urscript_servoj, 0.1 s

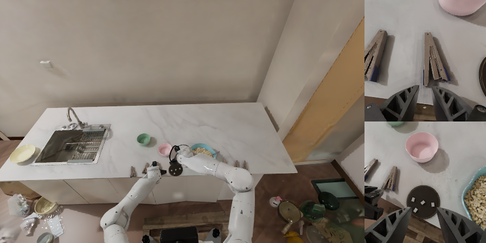R joints 11 -66 -18 -78 133 38 -39, 587 -11 200, 47 20 -86, 39 -92 0, 31. L joints 37 -62 -29 -74 -99 37 56, 590 149 35, 53 3 -85, 6 -100 0, 16. Camera -65 -10 1250, 69 -4 -72, -8 -100 -2
servoj([0.1915, -1.1516, -0.3062, -1.3689, 2.3262, 0.6719, -0.6774]) # right
rq_move(151) # right
servoj([0.6501, -1.0757, -0.5117, -1.2879, -1.7317, 0.6452, 0.9744]) # left
rq_move(202) # left

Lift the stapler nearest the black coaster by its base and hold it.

servoj([0.6546, -1.0866, -0.4997, -1.2519, -1.7044, 0.6315, 0.9341]) # left
rq_move(204) # left
